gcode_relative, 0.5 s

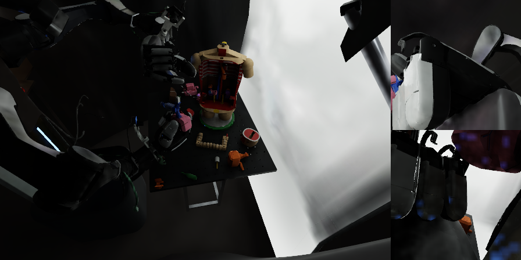R 396 -165 211, 62 -55 56, -76 -61 24, 41, tips 50 112 75, 54 47 80, 28 80 14, 41 79 -2, 54 79 -14. L 426 -102 315, 45 -61 -65, -64 -73 24, 44, tips 38 -110 75, 38 -39 78, 23 -73 15, 37 -72 0, 52 -72 -12. Camera 352 -564 630, 14 64 -76, 97 -23 -2

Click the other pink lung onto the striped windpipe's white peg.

T1 G91 G1 X0.0 Y0.0 Z0.0 A0.0 B0.0 C0.0 S24.9
T2 G91 G1 X61.6 Y41.2 Z54.7 A-5.2 B7.4 C17.0 S52.0
T2 M100 (thumb) -0.2 -1.4 0.2
T2 M100 (index) -0.1 1.2 0.3
